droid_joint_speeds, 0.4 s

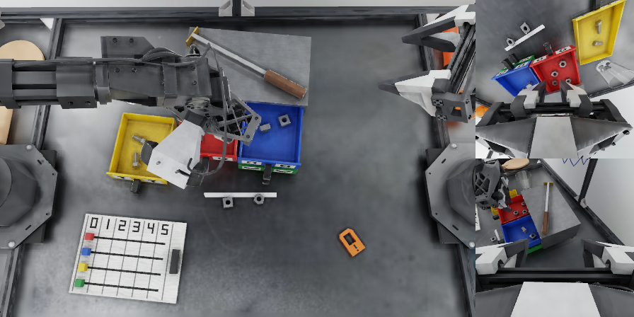R joints -29 -49 47 -3 40 2, 141 -220 265, 40 68 -62, 87 -50 1, 76. L joints 9 14 1 10 71 122, 104 43 128, 17 -3 -98, 43 90 5, 31. Camera -127 -1 688, 29 1 -96, 0 -100 -1

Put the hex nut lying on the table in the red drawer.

[0.00, 0.00, 0.00, 0.00, 0.00, 0.00, 0.06, -0.34, 0.14, -0.15, 0.09, 0.07, -0.52, 0.61]
